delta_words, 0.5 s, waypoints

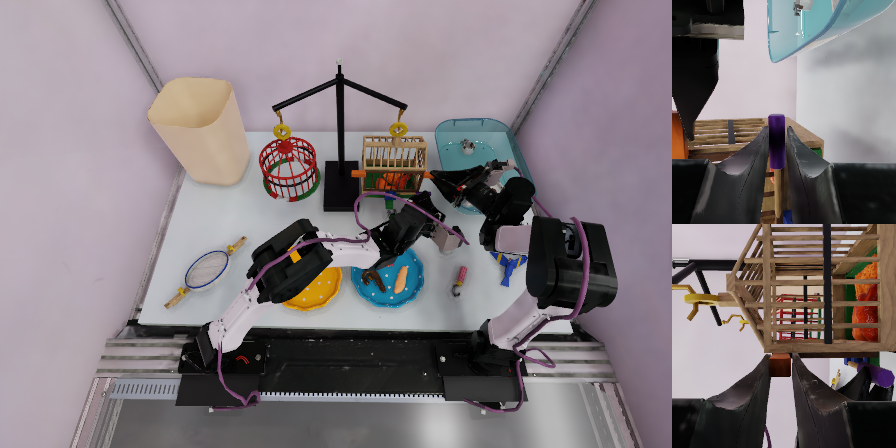R 233 646 524, -61 -1 79, 0 100 1, 14. L 219 712 503, 68 18 71, -2 97 -23, 11. Camera 849, -2 86 51, 100 3 0

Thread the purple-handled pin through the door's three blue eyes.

R left 1 near 1 tipaway 0 close 14 L left 2 down 8 away 2 cw 1 tipleft 1 close 11
